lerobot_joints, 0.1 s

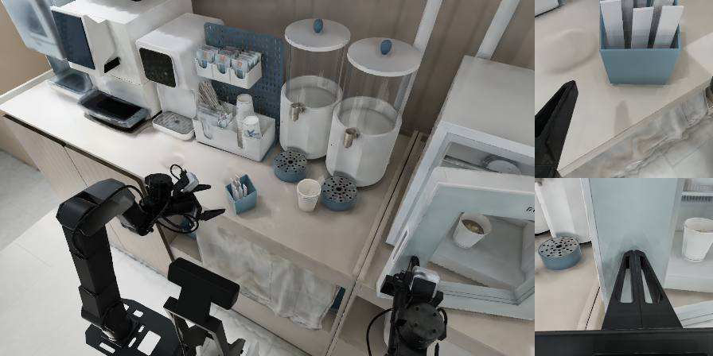R joints 5 74 -21 -52 -1 -1, 327 -307 230, 100 8 0, 8 -100 1, 0. L joints 0 107 -27 -55 -32 12, 392 245 81, 78 -53 -34, -56 -83 1, 100. Camera -127 -186 880, 61 29 -73, 43 -90 -1
{"right_j1.pos": 4.7, "right_j2.pos": 74.0, "right_j3.pos": -21.2, "right_j4.pos": -52.5, "right_j5.pos": -0.6, "right_j6.pos": -0.9, "right_grip.pos": 0, "left_j1.pos": 0.0, "left_j2.pos": 106.6, "left_j3.pos": -27.3, "left_j4.pos": -55.5, "left_j5.pos": -32.4, "left_j6.pos": 12.3, "left_grip.pos": 99}

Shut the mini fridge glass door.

{"right_j1.pos": 6.3, "right_j2.pos": 88.0, "right_j3.pos": -30.8, "right_j4.pos": -56.5, "right_j5.pos": -0.2, "right_j6.pos": -0.3, "right_grip.pos": 0, "left_j1.pos": 0.0, "left_j2.pos": 106.6, "left_j3.pos": -27.3, "left_j4.pos": -55.5, "left_j5.pos": -32.4, "left_j6.pos": 12.3, "left_grip.pos": 100}
